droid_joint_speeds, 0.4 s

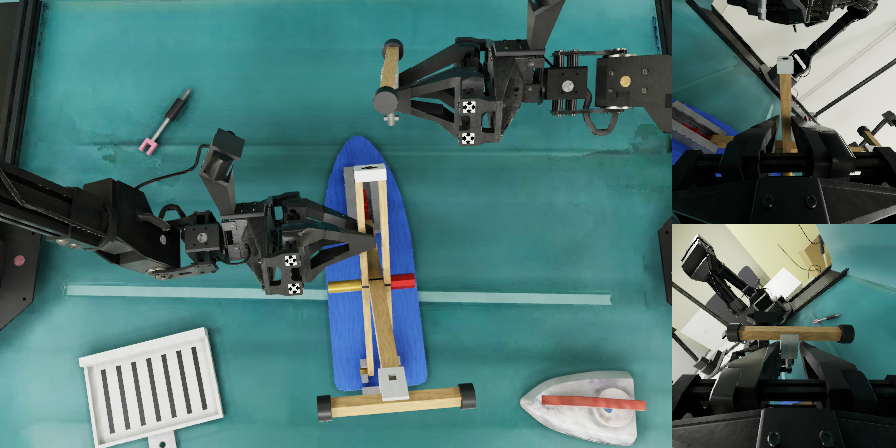R joints -30 -3 48 -42 -46 66, 136 -44 208, 3 99 -13, 77 -11 -62, 19. L joints -1 22 48 -6 -70 -47, 13 -11 128, 9 -100 0, -65 -5 76, 10. Camera -164 5 799, 27 1 -96, 0 -100 -1

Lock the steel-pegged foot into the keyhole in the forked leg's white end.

[0.08, 0.16, -0.03, 0.01, -0.29, 0.25, 1.00, 0.00, 0.00, 0.00, 0.00, 0.00, 0.00, 1.00]
